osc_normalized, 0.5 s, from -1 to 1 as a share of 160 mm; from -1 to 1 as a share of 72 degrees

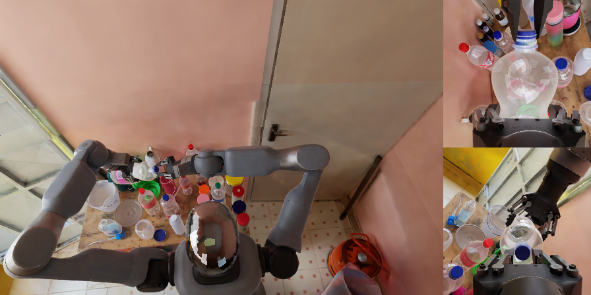R 398 227 456, 30 76 -57, 77 16 62, 29. L 436 314 383, 23 -29 -93, -94 16 -29, 75. Camera -157 -23 1407, 56 -3 -83, -9 -100 -2

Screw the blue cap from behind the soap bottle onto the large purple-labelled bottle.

[-0.001, 0.002, -0.002, 0.003, 0.001, 0.003, 0.14, 0.000, -0.001, 0.000, 0.000, 0.000, 0.000, -0.01]
